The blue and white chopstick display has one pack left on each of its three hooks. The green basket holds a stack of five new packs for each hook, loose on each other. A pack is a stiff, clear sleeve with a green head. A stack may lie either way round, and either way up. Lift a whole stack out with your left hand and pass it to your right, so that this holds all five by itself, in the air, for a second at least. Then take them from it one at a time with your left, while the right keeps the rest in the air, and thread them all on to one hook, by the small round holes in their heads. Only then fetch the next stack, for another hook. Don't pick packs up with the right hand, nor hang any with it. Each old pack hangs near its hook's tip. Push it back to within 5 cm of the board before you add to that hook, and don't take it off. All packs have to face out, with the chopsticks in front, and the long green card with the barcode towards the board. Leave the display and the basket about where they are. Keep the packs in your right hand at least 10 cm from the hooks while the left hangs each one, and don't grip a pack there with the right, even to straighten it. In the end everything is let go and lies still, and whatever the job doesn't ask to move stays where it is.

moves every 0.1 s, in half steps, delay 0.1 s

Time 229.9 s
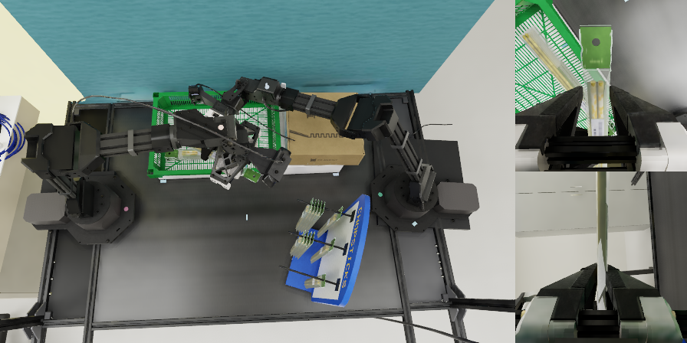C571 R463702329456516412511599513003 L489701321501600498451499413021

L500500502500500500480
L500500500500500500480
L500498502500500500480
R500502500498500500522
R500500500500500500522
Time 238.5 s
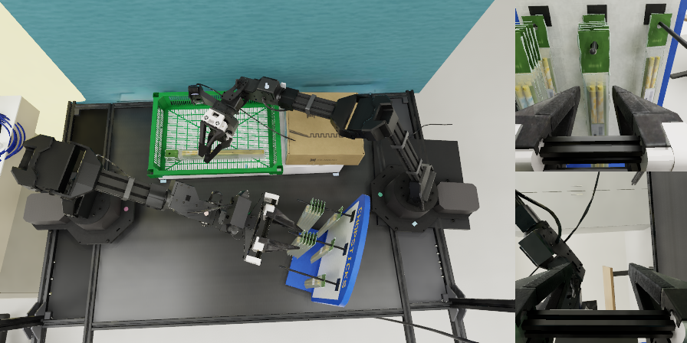C571 R463702329456516412511599513056 L528688275596498471471503404031

R523494525 L461500512500500500511
R544492539500510500500 L451506523504496508506
R563482550500514500500 L448510531505494516500
R565470548502516502500 L454516531507492520500
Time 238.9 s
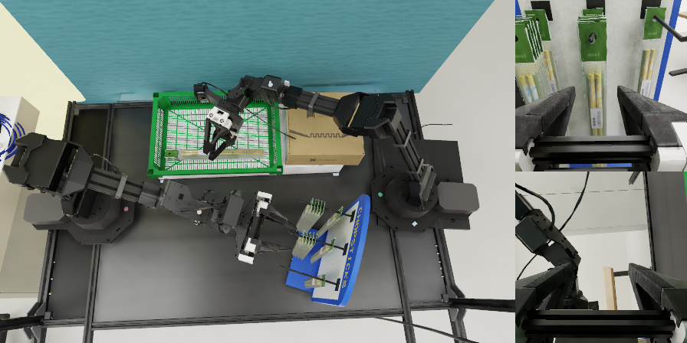C571 R468703334453517413513598512056 L522689277596502472472503404041

R569476544502518502500 L458522538507490524500
R574480539502518502500 L459530546506488526500
R576482535500518502500 L461532548506488528500
R578484537500520502500 L461532550506488528500
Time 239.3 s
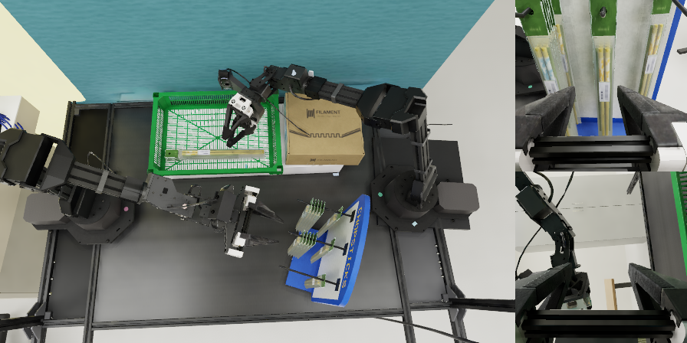C571 R480701342444517419514598511056 L516693282596517477476503403041

R580488537500520502500 L459530550506488530500
R580488533500520502500 L457534547506488530500
R581490527500520500500 L455534549506488530500
R583490521500522500500 L453538549504488532500
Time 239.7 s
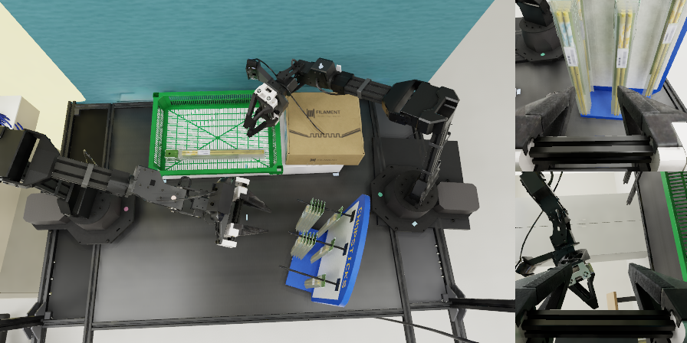C571 R493699349435516426515599509056 L509697288593533484481504402041

R583492519500522500500 L453534549504488530500
R585496513500522500500 L449534551504488532500
R586500507500522500500 L447536553502490534500
R578502501500520500500 L449534549500490532500
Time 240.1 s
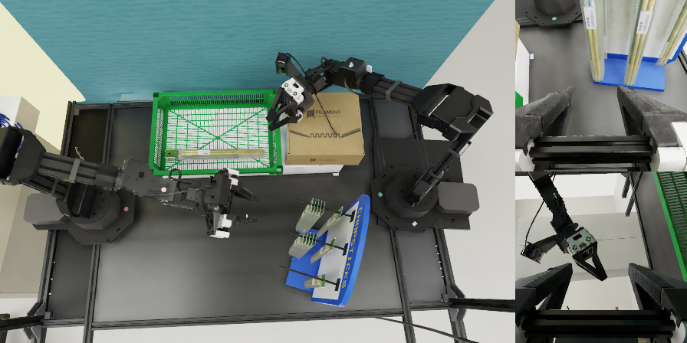C571 R508697353426517435515599508056 L502702296586550490486505401041

R564504496500516500500 L445540553500488534500
R552506497498514500500 L438542556502488538500
R536508496498510500500 L449534549502492532500
R520508497 L447534553502492532500
